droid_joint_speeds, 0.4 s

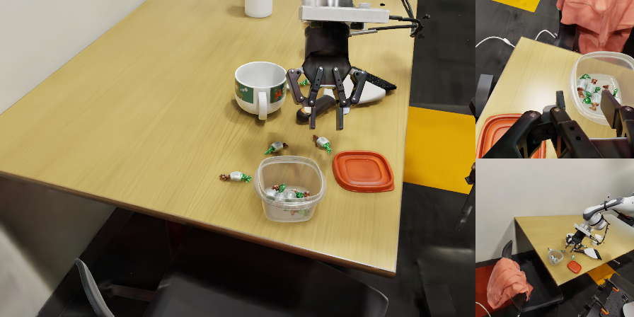R joints -39 32 21 -116 33 124 41, 537 -30 148, -4 67 -74, 100 9 2, 42. Camera 637 607 598, 6 -76 -64, -100 -8 0

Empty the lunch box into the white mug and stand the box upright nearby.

[0.07, 0.17, 0.04, -0.03, 0.03, 0.21, -0.03, 0.52]
